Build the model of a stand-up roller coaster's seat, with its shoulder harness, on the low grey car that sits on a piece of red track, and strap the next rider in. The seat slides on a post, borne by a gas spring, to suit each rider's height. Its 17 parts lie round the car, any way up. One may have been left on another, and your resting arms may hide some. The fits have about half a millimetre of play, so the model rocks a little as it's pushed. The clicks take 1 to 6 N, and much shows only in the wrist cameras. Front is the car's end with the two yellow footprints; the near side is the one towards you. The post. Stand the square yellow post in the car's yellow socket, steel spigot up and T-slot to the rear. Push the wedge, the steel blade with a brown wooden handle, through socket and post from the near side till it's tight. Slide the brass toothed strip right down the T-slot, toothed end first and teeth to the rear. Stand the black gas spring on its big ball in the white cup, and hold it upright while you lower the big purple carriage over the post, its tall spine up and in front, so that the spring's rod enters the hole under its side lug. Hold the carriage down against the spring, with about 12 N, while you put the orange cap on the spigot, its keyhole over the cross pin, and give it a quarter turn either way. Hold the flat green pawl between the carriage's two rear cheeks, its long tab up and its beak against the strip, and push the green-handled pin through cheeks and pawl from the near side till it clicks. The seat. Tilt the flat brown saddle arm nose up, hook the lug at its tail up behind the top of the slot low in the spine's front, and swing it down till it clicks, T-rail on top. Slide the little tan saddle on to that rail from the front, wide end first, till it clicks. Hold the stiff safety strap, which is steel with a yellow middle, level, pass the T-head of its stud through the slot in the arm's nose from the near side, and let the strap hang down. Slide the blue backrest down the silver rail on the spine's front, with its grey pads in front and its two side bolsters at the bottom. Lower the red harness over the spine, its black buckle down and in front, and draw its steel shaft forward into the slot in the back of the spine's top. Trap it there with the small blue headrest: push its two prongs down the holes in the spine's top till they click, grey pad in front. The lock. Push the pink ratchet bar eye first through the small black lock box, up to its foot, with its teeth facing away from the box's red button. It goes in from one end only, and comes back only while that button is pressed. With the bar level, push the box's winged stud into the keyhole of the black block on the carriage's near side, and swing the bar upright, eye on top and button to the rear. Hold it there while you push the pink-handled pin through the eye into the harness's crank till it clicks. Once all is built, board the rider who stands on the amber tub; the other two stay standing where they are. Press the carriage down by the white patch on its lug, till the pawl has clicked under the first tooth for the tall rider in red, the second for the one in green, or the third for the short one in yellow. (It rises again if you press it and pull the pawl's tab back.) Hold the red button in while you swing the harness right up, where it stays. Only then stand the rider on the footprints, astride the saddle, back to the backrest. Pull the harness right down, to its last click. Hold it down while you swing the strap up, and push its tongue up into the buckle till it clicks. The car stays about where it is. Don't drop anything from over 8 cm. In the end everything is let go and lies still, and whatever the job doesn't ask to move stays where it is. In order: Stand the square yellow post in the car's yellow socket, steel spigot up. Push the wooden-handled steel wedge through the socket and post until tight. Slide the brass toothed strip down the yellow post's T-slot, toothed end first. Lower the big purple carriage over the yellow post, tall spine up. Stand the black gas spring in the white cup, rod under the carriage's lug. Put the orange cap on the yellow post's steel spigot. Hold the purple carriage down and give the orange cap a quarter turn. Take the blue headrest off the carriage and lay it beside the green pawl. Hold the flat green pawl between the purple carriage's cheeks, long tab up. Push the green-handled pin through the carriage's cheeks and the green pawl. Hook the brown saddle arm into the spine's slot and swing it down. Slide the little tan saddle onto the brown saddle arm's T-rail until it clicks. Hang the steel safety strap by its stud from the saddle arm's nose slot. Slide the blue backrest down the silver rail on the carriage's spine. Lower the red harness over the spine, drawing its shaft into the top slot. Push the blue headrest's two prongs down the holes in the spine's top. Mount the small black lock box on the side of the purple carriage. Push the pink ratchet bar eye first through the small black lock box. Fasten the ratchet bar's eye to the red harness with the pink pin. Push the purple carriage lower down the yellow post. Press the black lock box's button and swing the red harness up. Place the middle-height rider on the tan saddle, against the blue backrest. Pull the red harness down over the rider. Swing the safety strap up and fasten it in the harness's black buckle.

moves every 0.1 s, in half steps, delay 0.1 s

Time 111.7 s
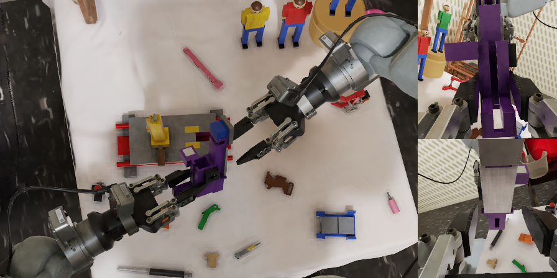C576 R511776312420523444456541580048e619705304 L499780304588500548544459420029e393724210

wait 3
R491504493
R483506486
R484506482
R488506483
R493506487
R493506489
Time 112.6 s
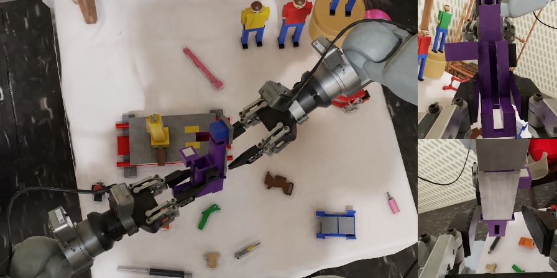C576 R507777310420523445456541580048e619706304 L499780304588500548544459420029e393724210

R491508489
R489506487
R491506487
R497504492500500500460
R500504496500500500460
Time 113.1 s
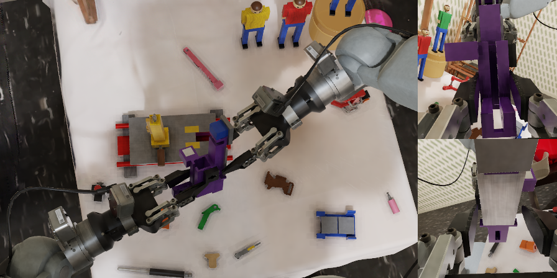C576 R504777308420522445456540580037e618706304 L499780304588500548544459420029e393724210

R502504496500500498464
R502504498500500498468
R502504498500500498468
R502504498500500500468
R502504498
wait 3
L500498502500500500514
L500498502500500500513
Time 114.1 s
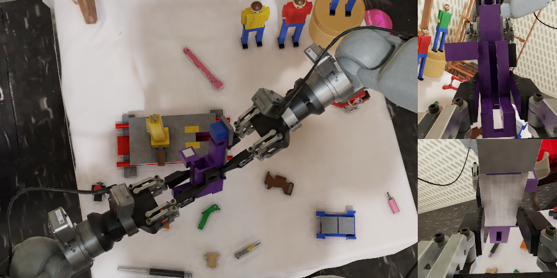C576 R504778307420523445456540580034e618706304 L499780304588500548544459420029e393724210

L500498500502500500511
R498494502 L502500498
R498494502
R498496502
hold
L485502490
L471502485
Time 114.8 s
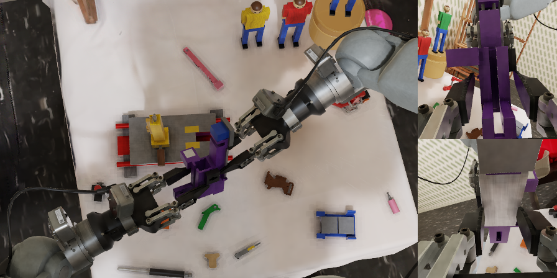C576 R505778307420523445456540580034e618706304 L499779304588499548544460419040e393724210

L466504483
L477506490
L481504490
L481502492
L481504492e502498480
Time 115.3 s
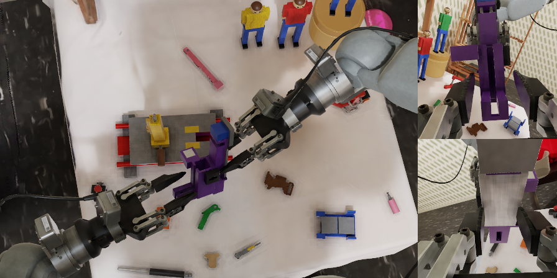C576 R505778307420523445456540580034e618706304 L493779301588500548544460419040e391721208

L483504492e504502478
L483506492
L483506492
L487506493
L490504497
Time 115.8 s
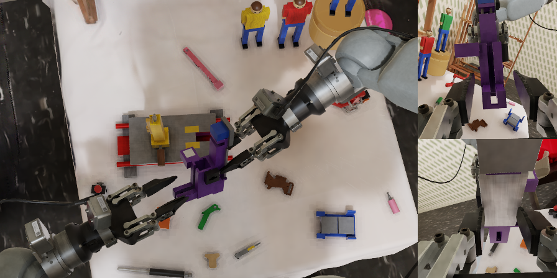C576 R505778307420523445456540580034e618706304 L490779299588500548544460419040e391720205

L494504497
L496504500
L496504500
L496504500
L496502500
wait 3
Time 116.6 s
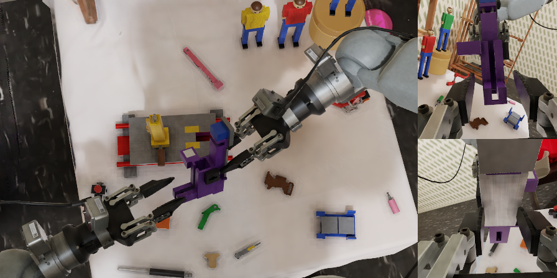C576 R505778307420523445456540580034e618706304 L490780299588500548544460420040e390718204

hold
L486496481501508508500
L472492463502516516500
L456502455506522523496
L456514455508524523500
L467514473504516517500
L466528475504514519500
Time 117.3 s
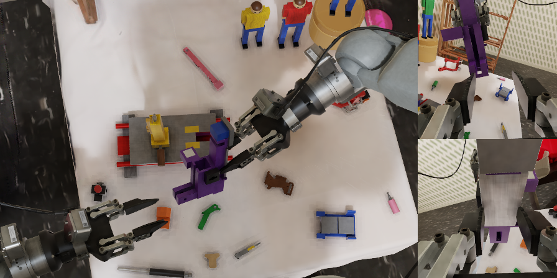C576 R505778307420523445456540580034e618706304 L481781289593513534536469412037e386711203

L465540464506520523500
L470534475504516517500
L474538481504514517495
L475552471506520523495
L478540480504516517500
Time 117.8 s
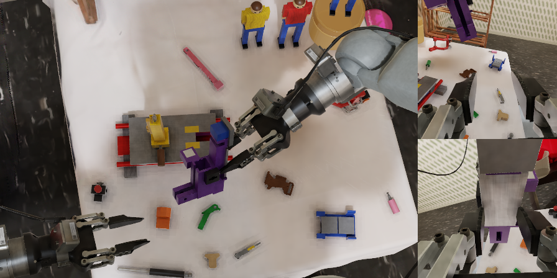C576 R505778307420523445456540580034e618706304 L474792280594529519525479405033e385709204

L481542484506514517500e506512503
L484560476508520523500e506516505
L487544485506514517500
L491546487507514515500
L492560483508520521500
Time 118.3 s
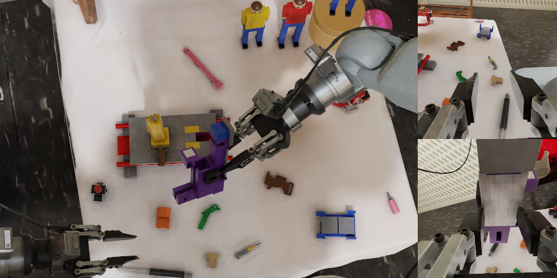C576 R505778307420523445456540580034e618706304 L470804275590542508514488402032e386711206

L495546489506514517500
L499546492506514517500
L500564484508518521500
L505546490507514515500
L507540493505512515500
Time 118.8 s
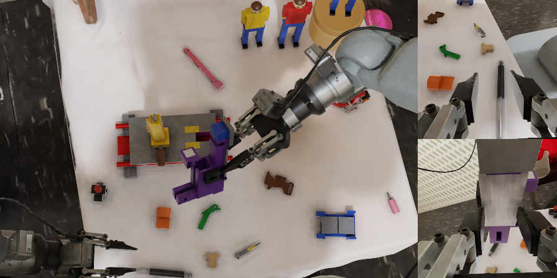C576 R505778307420523445456540580034e618706304 L470817271583556498501495400032e388715209

L504544496506514517500
L513538495507514513500
L510530497505510509500
L506516499504504504500
L504514500502504504500
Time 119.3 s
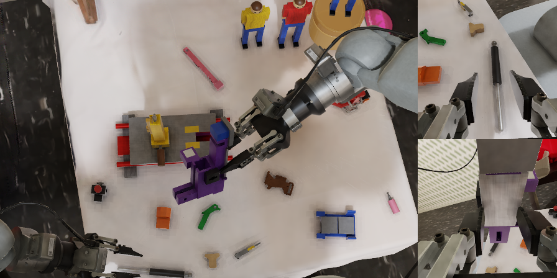C576 R505778307420523445456540580034e618706304 L471826270576564493492499400032e389718212

L502518498501506506500
L506516499501506506500
L504514500503504506500
L504514500503504506500
L508514499502506504500
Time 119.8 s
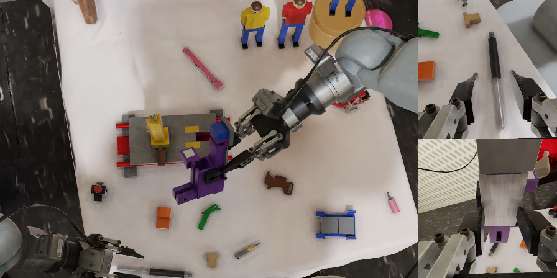C576 R505778307420523445456540580034e618706304 L470830269572569491488500401032e390720213

L510510501502506502500
L504506502
hold
hold
hold
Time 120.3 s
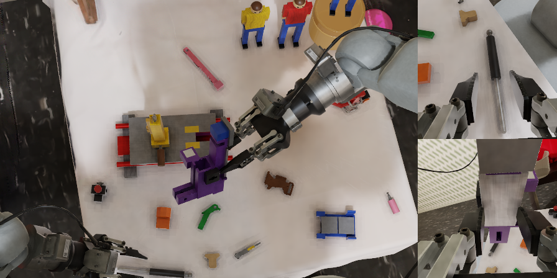C576 R505778307420523445456540580034e618706304 L471831269571570490486501401032e391721214

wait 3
L516514498500494502500
L533530493500488502500
L540530484500492500500
L536526481
L525518492
L517516496
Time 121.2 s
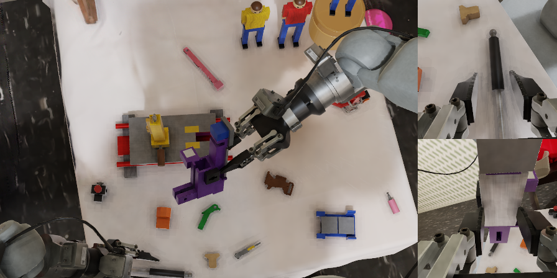C576 R505778307420523445456540580034e618706304 L479838268571570495491502400032e393724213

L504510496498498500468
L500504496498500500468
L500502496498500500479
L500502498500500500489
L500502498500500500489
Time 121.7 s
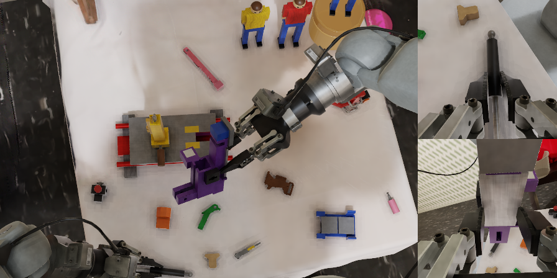C576 R505778307420523445456540580034e618706304 L479839268571570494491501400012e393725213

L500500498500500500489
L500480498
L500458498
L502446500
L506444505
L504464504
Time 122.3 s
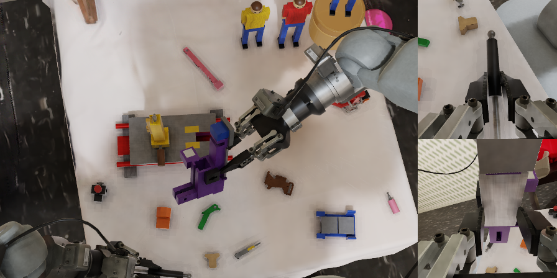C576 R505778307420523445456540580034e618706304 L479831267571571494491500400012e391721212

L504484502
L502496502
L502496502
L502496502
L502496502
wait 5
R484492519509508495490 L503490512510492499490
R468484537517516492490 L506482525519486496490
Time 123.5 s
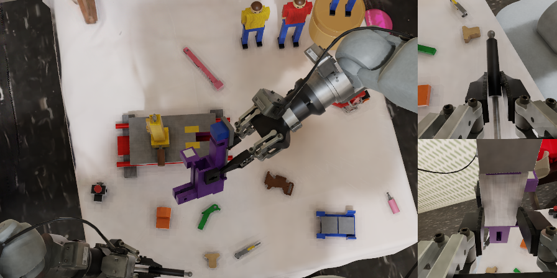C576 R504778309419525447459540582034e619705304 L479828269571570498494504400012e390719210

R459470546523518490490 L510476523525482494490
R455464546525518490490 L514472525527482493490
R467470529519512496490 L511478511517488494490
R467470529519512496490 L509480515519486494490
R462476540523516492490 L508474525525482492490
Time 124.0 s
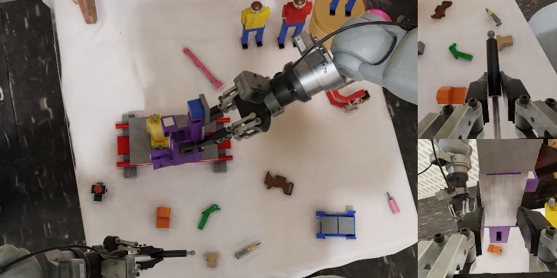C576 R495773320415540466475526593034e624699303 L481822277573564524509525404012e388714203

R469470533519512496490 L507480511517488494490
R465478533520512498490e507502495 L503480514517486494490
R459492546527518495490e503508494 L497472528525480492490
R467488531518512498490 L501482512517488494490
R479508514516510500490 L501482514517486492490
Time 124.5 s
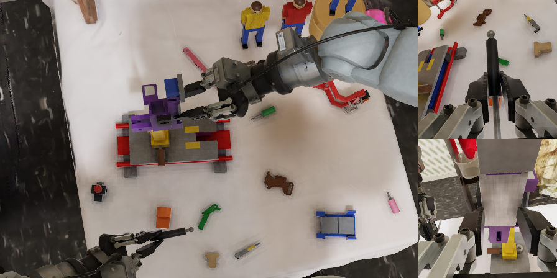C576 R486769330414548485488509599034e625697302 L480817283571555544524540411012e388713198

R484534517518512498490 L497474534525478490490
R492526503510506499490 L497476532525476488490
R497512494 L499478530525476488490
L499478534527474489490
L501480532525476488490
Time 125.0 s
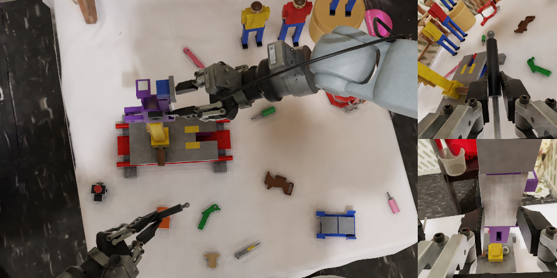C576 R484772332413550494494500600034e625698302 L479808294563533571546557432012e391717195

L502492516513486491490
L499494514511488493490
L496488520515486493490
L502490516513486493490
L503496512509490493490
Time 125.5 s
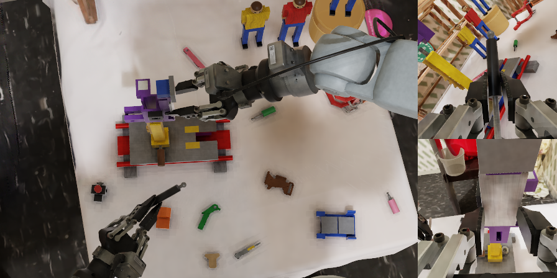C576 R484772332413550495494500600034e625699302 L479804299554519582558562447012e396724193

L501500506504494496490
L499500506504494498490
L499496508506494497490
L501496510509492495490
L499496510508492497490
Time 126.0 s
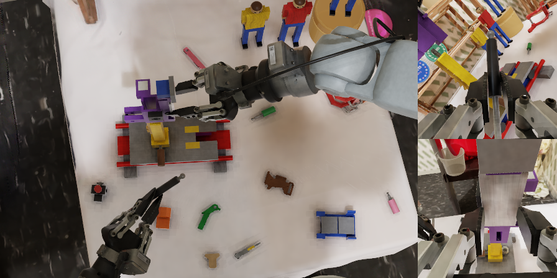C576 R484772332413550495494500600034e625699302 L479802302549511586564563455012e399728192

L502498504504494496490
hold
L500504498
L500504498
hold
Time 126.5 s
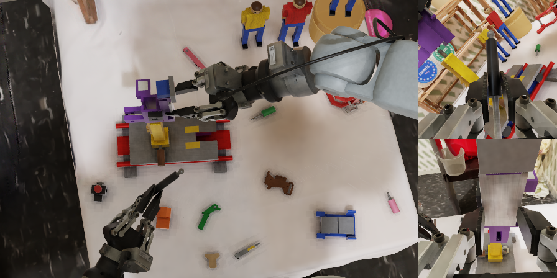C576 R484772332413550495494500600034e625699302 L479802303547509588566563458012e400730192

hold
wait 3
R502506498
R502512498500502500490
R502514498
R502514498
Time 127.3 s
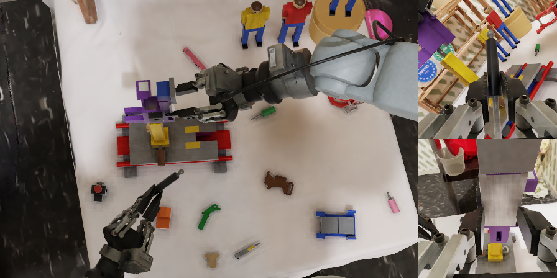C576 R484774332413550495495500600034e624699301 L479802303547509588566563458012e400730192

R502514502
R502516504
R502514502
R502508502
hold
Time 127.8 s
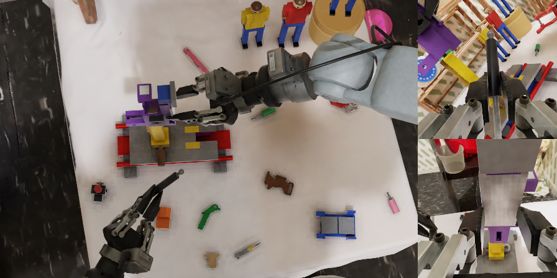C576 R484777332413550495494500600034e624700302 L479802303547509588566563458012e401730192

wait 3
R502502500
hold
R502504500
R500506500
R500506500
R500506498
R500506498
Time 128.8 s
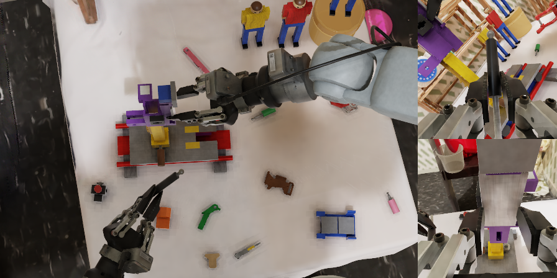C576 R484777332413549495495500600034e624701302 L479802303547509588566563458012e401730192

R502508498
R502506498
R502506498
R502506498
R502506498
R502506500
R502506500
R502506498
R502504498
R502504500
R502504500
R502504500
R502504500
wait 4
R502502500
R500500500
R500498500
R500498500
R500498498
R502500498
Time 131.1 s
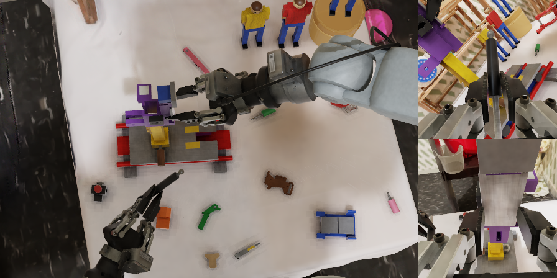C576 R484777332413549496495500600034e624701302 L479802303547509588566563458013e401730192

hold
R502502498
R502504498
R502504498
R502506498
R502508498
R502508498
R502508500
R502508500
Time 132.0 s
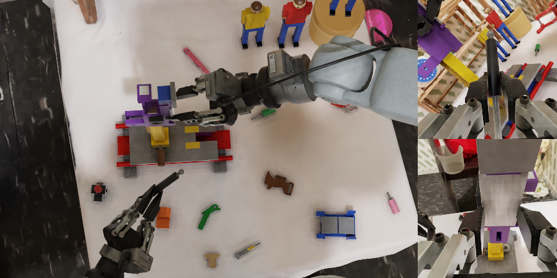C576 R484778332413549496495499600034e624701302 L479802303547509588566563458013e401730192

R502508498
R502508498
R502506498
R502506498
R504508498
R504508498
R502506498
R502506498
R502508498
R502508498
R502502500498500496490
R502498500
R500492500
R498488500
R500490500
R500492500
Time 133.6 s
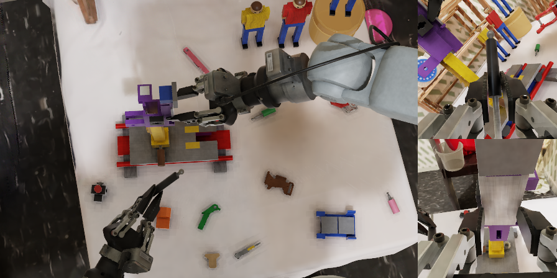C576 R484778332414551495495500600034e623700302 L479802303547509588566563458013e401730192

R498494500
R498496500
R498496500
R496496500
R498496500
R498496500
R498496500
R498496500
R498496500
R498496500
R498496500
R498496500
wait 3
R500496500502502496490
R502496500503502494490
R500498498
R500500502
R500502502
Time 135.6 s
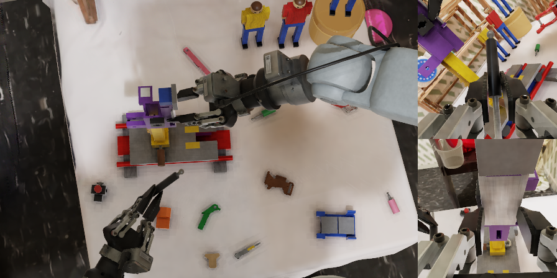C576 R484778331415553496495500600034e624700302 L479802303547509588566563458013e401730192

R500502504
R500504504
R498504502
hold
R500502502
hold
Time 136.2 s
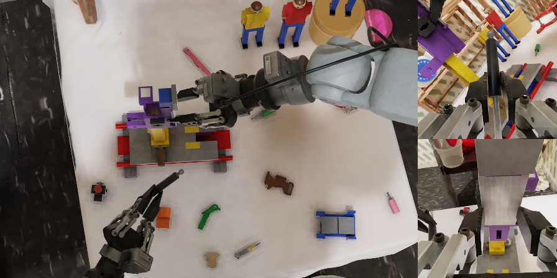C576 R484779331415553496495500600034e624700302 L479802303547509588566563458013e401730192

hold
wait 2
R500512502
R500520502
R500518502
R500512502
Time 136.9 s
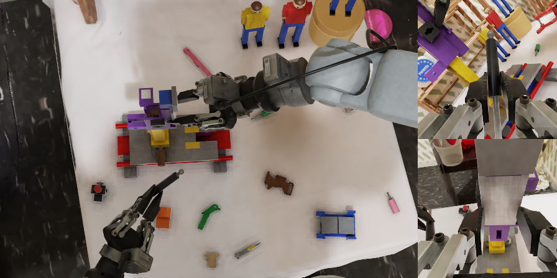C576 R484781331415553496495500600034e623701302 L479802303547509588566563458013e401730192

R500512502
R498514502
R498512502
R500510502
R500508502
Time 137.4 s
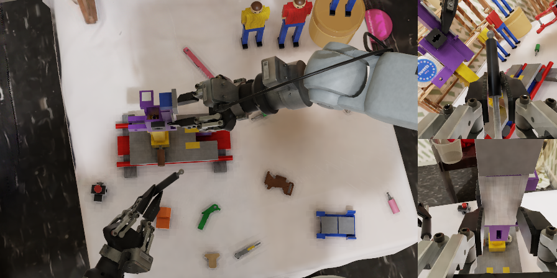C576 R484785331415553496495500600034e622703303 L479802303547509588566563458013e401730192

R500506502
hold
hold
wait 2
L494504497501506512490
L486506495500510522490
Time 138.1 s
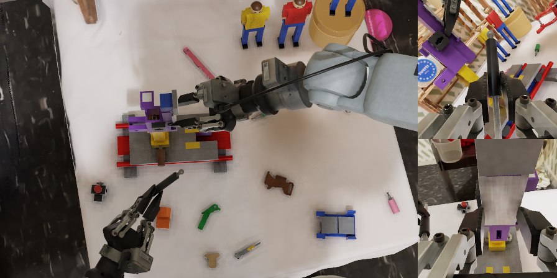C576 R484786331415553496495500600034e622703303 L479803302548510587563564457013e399728192

L474506497501514532490
L476502500501516534490
L473498505500516536490
L473494507502518536490
L473492511503518534490
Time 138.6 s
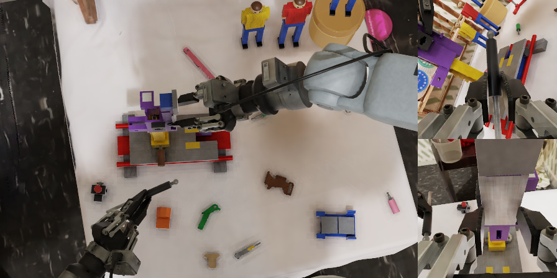C576 R484786331415553496495500600034e622703303 L473805301555527579534579449013e393719194

L472494515501516534490
L476492518501516534490
L478488520502518536490
L476488520502518536490
L476488522503516534490
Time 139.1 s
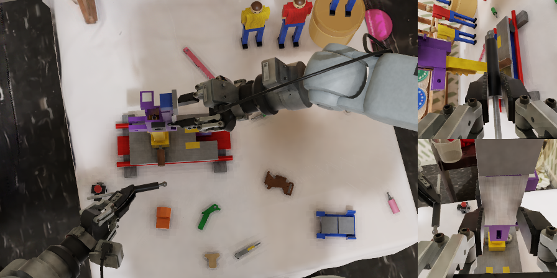C576 R484786331415553496495500600034e622703303 L466806304555545570499584446013e388711196

L478488522503516534490
L480488524503516534490
L481486526507520533490
L481486526509522529490
L480488524512526525490
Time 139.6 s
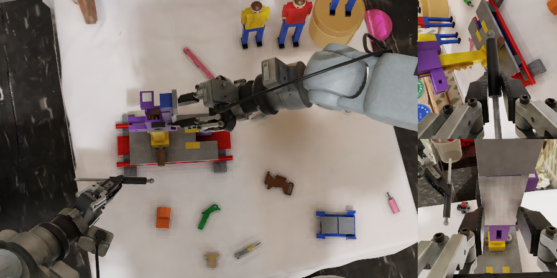C576 R484786331415553496495500600034e622703303 L461805308550559563465581452013e385706199

L480488524514528523490
L473492526514526525490
L475494526514526525490
L479494526514528523490
L481494528514528521490
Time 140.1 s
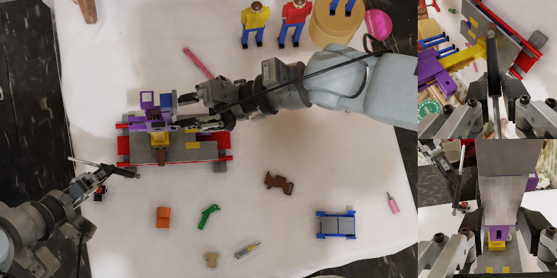C576 R484786331415553496495500600034e622703303 L457804313553563557438574475013e384706203

L481492528514528521490
L481492528514528523490
L483494528514528523490
L485494529514528521490
L485494529514528521490
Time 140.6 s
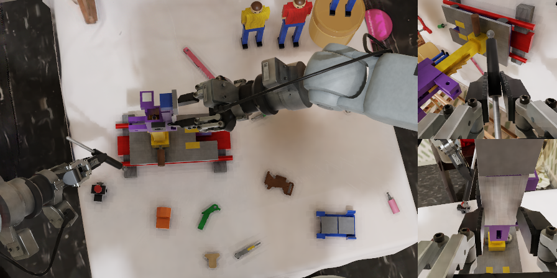C576 R484786331415553496495500600034e622703303 L453803319554568550421561502013e384707208

L485494531516528522490
L489492531516530520490
L491494529514530517490
L491494531514530517490
L493496531514532517490e497492546
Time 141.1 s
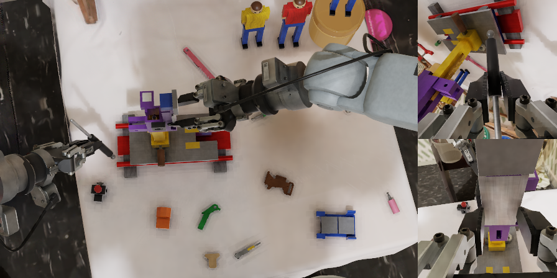C576 R484786331415553496495500600034e622703303 L451802325555571544416544533013e385708216

L497496532515532516490e499490548
L497498534515532516490
L503500532514532517490
L507498531514530517490
L513498527517532516490
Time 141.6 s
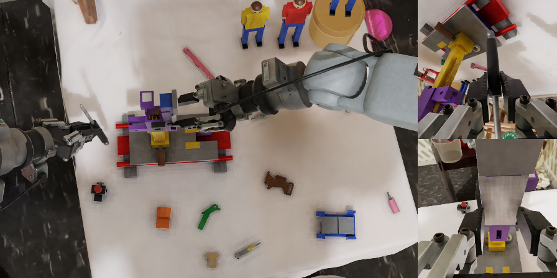C576 R484786331415553496495500600034e622703303 L452802332556574537425526561013e385707227

L514502525517532516490
L516504522515532516490
L520502520515532516490e508488545
L523504516511534509490e511490551
L525506513508538503490
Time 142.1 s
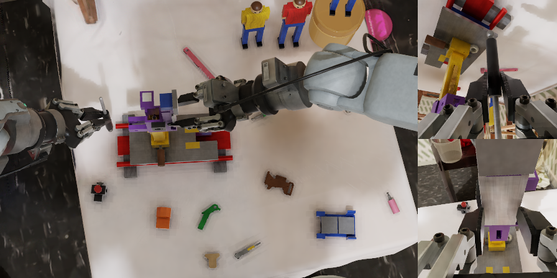C576 R484786331415553496495500600034e622703303 L457803336557577529445509583013e388707237

L519508514504538500490
L517508514502536498490
L517508514504536498490
L517510510504538498490
L520510506502538496490
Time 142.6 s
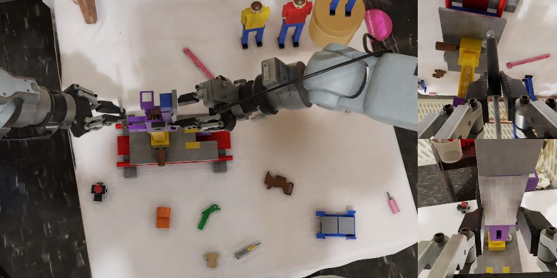C576 R484786331415553496495500600034e622703303 L463805337565575512475507597013e393707250

L519510508502536496490
L517510508504536498490
L517510508504538498490e547492569
L520510506504538498490e553490572
L514512505502534500490
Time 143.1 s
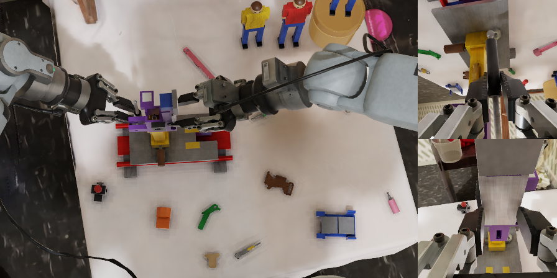C576 R484786332415553496495500600034e622703303 L470808337568573488514504599013e405709266

L508506505502520498490
L508504505502516498490
L508504501502520498490e537494536
L514504503502522498490e544494541
L506504503502516500490
